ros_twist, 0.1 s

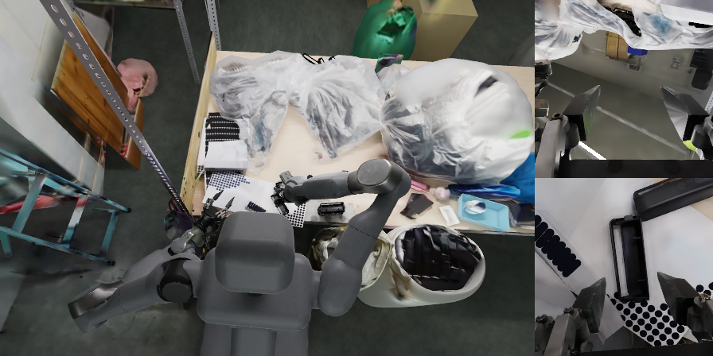R 426 -74 77, 20 15 -97, 54 -84 -2, 55. L 397 174 168, 87 -50 0, 49 86 -12, 62. Camera -109 -20 1342, 46 2 -89, 9 -100 2

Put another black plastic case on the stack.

right_twist: {linear: {x: -0.002, y: 0.007, z: -0.048}, angular: {x: 0.00, y: 0.00, z: 0.00}}
right_gripper: {position: 0.056}
left_twist: {linear: {x: 0.000, y: 0.000, z: 0.000}, angular: {x: 0.00, y: 0.00, z: 0.00}}
left_gripper: {position: 0.063}
